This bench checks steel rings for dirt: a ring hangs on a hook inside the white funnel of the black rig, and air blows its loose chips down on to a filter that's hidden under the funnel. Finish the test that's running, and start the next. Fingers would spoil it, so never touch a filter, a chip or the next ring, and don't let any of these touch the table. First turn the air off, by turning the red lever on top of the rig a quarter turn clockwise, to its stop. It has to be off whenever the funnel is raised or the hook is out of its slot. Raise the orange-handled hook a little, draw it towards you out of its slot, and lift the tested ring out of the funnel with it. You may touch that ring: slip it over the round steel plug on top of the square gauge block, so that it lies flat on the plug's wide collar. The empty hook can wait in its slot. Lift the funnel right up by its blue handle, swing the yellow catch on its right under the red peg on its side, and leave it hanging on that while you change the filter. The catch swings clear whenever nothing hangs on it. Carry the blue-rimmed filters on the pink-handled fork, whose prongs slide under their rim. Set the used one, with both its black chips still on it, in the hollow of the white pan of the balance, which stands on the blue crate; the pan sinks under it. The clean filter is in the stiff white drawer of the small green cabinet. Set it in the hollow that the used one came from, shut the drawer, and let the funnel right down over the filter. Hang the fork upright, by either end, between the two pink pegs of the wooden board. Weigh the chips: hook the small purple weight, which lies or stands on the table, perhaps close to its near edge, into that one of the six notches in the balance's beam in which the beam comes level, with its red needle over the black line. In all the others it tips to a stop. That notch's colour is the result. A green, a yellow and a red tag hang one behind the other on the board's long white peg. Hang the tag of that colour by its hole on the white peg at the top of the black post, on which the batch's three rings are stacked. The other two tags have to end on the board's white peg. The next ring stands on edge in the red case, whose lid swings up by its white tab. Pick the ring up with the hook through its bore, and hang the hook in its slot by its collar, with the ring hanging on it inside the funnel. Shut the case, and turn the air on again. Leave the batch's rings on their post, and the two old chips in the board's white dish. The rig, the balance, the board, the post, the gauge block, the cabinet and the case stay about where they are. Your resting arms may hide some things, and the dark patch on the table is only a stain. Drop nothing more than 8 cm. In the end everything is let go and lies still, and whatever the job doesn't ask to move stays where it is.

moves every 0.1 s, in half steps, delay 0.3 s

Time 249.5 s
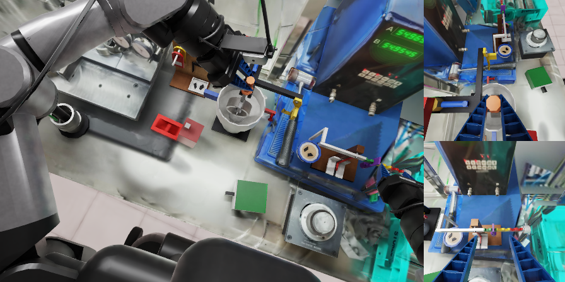C575 R609648274524571566594499466049e614610169 L532645323568570476465502406018e439594295

L501514502
L500516500
L497514499498500501523
L499510498500500500523
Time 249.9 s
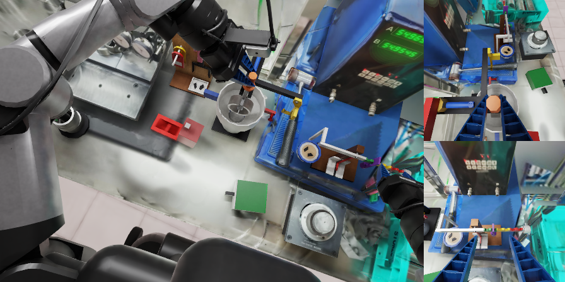C575 R609648274524571566594499466049e614610169 L534646324568569475465500406018e443596296

L499508498500500500518
L496508500
L496508500
L496508500
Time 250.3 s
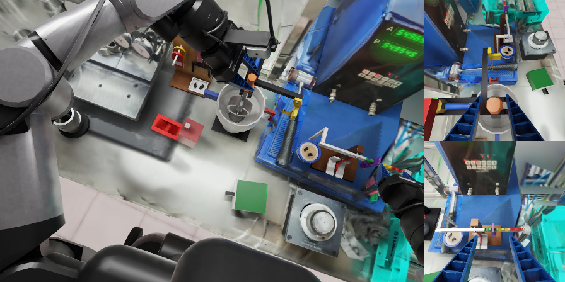C575 R609648274524571566594499466049e614610169 L534646324568569475465501406038e443596296

L497508499
L497506499
L497504499
L476480509
